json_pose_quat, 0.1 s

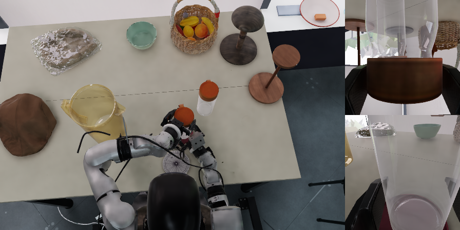R 345 -38 55, 85 52 -1, 52 -85 -1, 64. L 344 -42 173, 74 -47 -48, 54 84 1, 68. Camera -3 -5 1077, 36 1 -93, -2 -100 -1
{"right": {"position": [0.345, -0.038, 0.055], "rotation": [0.195, -0.685, -0.187, -0.677], "gripper": 0.064}, "left": {"position": [0.344, -0.042, 0.173], "rotation": [0.488, 0.246, 0.825, -0.140], "gripper": 0.068}}

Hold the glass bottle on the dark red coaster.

{"right": {"position": [0.345, -0.037, 0.055], "rotation": [0.177, -0.690, -0.175, -0.680], "gripper": 0.023}, "left": {"position": [0.341, -0.041, 0.175], "rotation": [0.487, 0.227, 0.833, -0.130], "gripper": 0.028}}
